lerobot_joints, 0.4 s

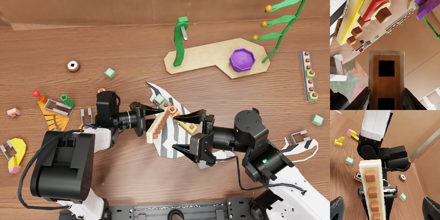R joints 31 56 30 8 -45 -49, 208 5 259, 25 95 -20, 80 -8 59, 77. L joints -8 104 34 31 68 -103, 309 47 109, 16 -96 -23, 78 -2 62, 31. Camera 44 46 888, 34 -2 -94, -6 -100 0
{"right_j1.pos": 31.1, "right_j2.pos": 56.5, "right_j3.pos": 30.4, "right_j4.pos": 8.0, "right_j5.pos": -45.1, "right_j6.pos": -48.5, "right_grip.pos": 82, "left_j1.pos": -8.2, "left_j2.pos": 103.8, "left_j3.pos": 34.1, "left_j4.pos": 31.3, "left_j5.pos": 68.0, "left_j6.pos": -103.2, "left_grip.pos": 33}

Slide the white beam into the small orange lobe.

{"right_j1.pos": 33.6, "right_j2.pos": 61.1, "right_j3.pos": 28.9, "right_j4.pos": 14.5, "right_j5.pos": -46.9, "right_j6.pos": -50.7, "right_grip.pos": 82, "left_j1.pos": -8.2, "left_j2.pos": 103.8, "left_j3.pos": 34.1, "left_j4.pos": 31.3, "left_j5.pos": 68.0, "left_j6.pos": -103.2, "left_grip.pos": 0}
